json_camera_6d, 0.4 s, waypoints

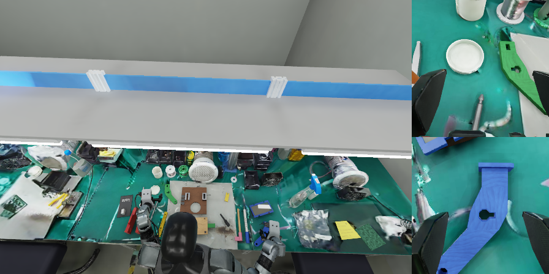R 343 533 922, 7 14 99, 98 19 -10, 66. L -311 353 1004, 6 -24 97, 99 -8 -8, 82. Camera 1090, 2 -64 -76
{"right": {"position": [0.343, 0.533, 0.922], "rotation": [0.200, -0.972, 0.127, 0.977, 0.188, -0.100], "gripper": 0.066}, "left": {"position": [-0.311, 0.353, 1.004], "rotation": [-0.100, -0.967, -0.234, 0.993, -0.083, -0.080], "gripper": 0.082}}

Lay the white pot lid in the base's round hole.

{"right": {"position": [0.348, 0.535, 0.921], "rotation": [0.199, -0.971, 0.135, 0.975, 0.183, -0.125], "gripper": 0.065}, "left": {"position": [-0.326, 0.359, 1.063], "rotation": [-0.216, -0.971, -0.104, 0.949, -0.233, 0.212], "gripper": 0.082}}
